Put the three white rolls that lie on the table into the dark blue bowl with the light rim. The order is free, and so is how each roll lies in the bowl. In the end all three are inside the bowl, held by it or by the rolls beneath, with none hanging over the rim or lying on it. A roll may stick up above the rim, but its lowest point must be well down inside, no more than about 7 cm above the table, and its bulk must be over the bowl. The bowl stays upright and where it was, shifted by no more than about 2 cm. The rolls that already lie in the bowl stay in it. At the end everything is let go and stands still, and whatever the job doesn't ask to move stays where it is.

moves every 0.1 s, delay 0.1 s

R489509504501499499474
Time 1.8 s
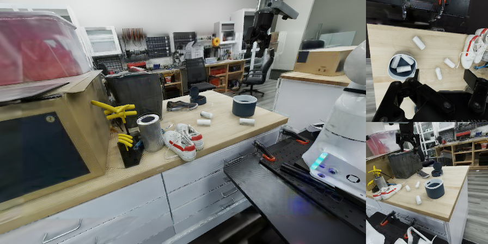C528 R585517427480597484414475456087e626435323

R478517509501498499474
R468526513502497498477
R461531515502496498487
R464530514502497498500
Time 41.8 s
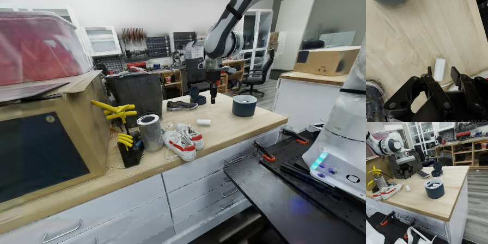C528 R537571429499600497488497401043e598439354

R474523498503504499500
R475526499503504499500
R477527500503503499500
R481524501503503499500
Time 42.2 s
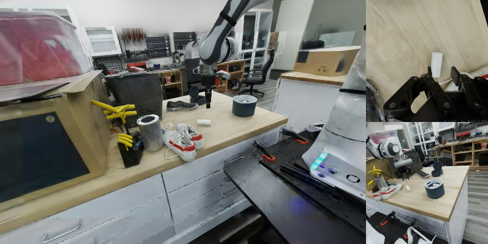C528 R530576426499600497485497401043e593441356

R483525502503502499500
R485525503503502499500
R487524503503502499500
R488521504503502499500
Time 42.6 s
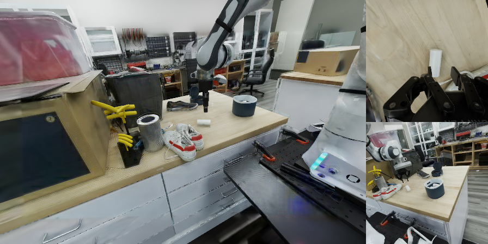C528 R527581425500600497485497401043e590443359

R490519504503502500500
R491518504503502500500
R492518504503501500500
R493518504503501500500
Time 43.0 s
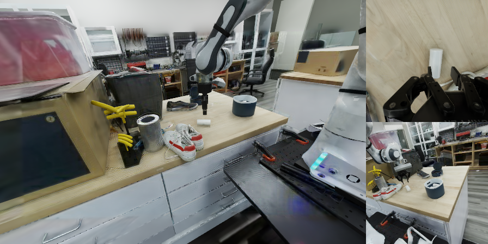C528 R525584425500600497484497401043e588445360

R493518504503501500500
R493515504503501499500
R493513503503501499500
R493510504503501500500
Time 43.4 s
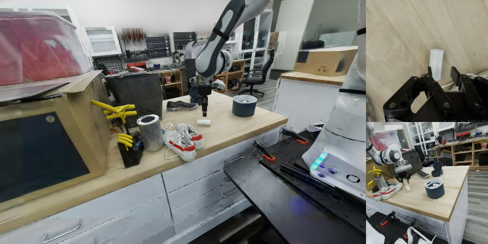C528 R525587425500600497484497401043e587446361

R493509504503502500500
R494508504503502500500
R494508504503502500500
R496508503
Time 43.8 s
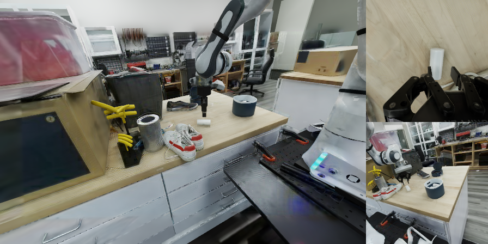C528 R524587425499600498483498401043e586446362

R497506502
R500503502
R501500503
R502499503
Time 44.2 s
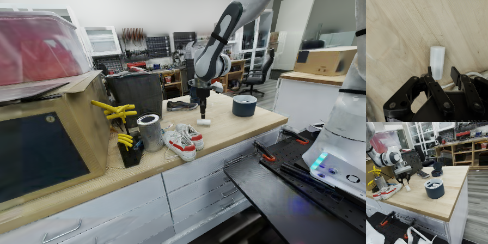C528 R523589425500600500483500402043e585447363

R502498501
hold
hold
hold
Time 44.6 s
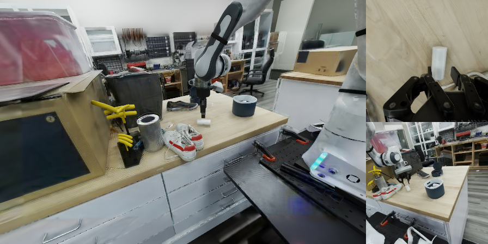C528 R523589426500600500482500402043e585447363

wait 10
R501508499499500499519
R501516500500501500519
R500517500500501500517
R499521502500502500507
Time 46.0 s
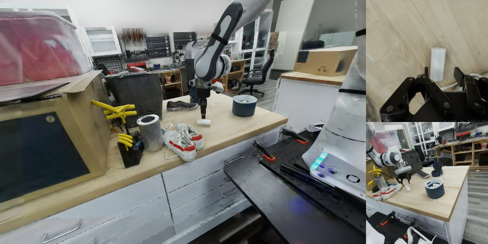C528 R524590425500600500482500402058e584447363

R497522503
R496522504
R495519504
R495518505
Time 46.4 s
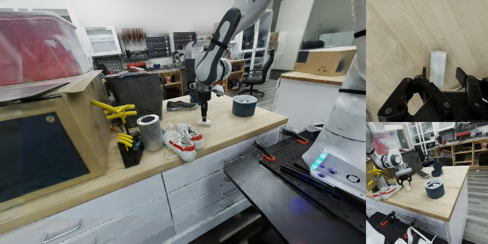C528 R525594425501600499482500402062e583449364

R494516505
R494516505
R494517505
R494515505
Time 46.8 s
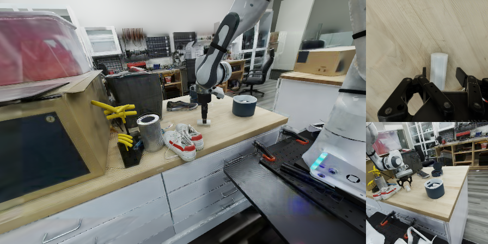C528 R525597424501600500482500402062e581450365

R493512505
R493510505
R493508506
R493507506
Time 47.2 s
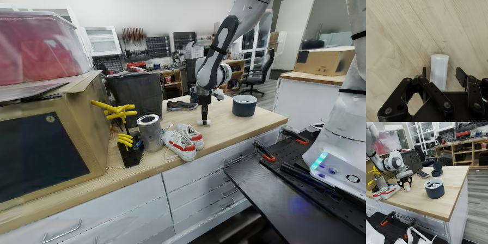C528 R525599424501600500482500402062e581451366

R493507506
R494507505
R495505503
R497503501
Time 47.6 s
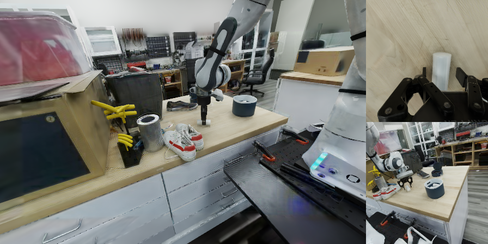C528 R524600426500600500481500402062e580452367

R498501500
hold
R499498499
R500498498
